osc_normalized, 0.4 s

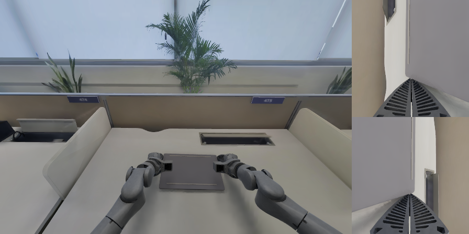R 636 -228 17, 81 10 -57, 58 -1 82, 0. L 640 116 18, 81 -11 -58, -58 0 -81, 0. Base. Camera 48 24 670, 85 1 -53, 1 -100 0

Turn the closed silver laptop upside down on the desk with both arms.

[-0.171, -0.090, -0.012, -0.009, 0.017, 0.013, 1.00, -0.175, -0.089, -0.005, 0.002, -0.002, 0.006, 1.00, 0.000, 0.000, 0.000]
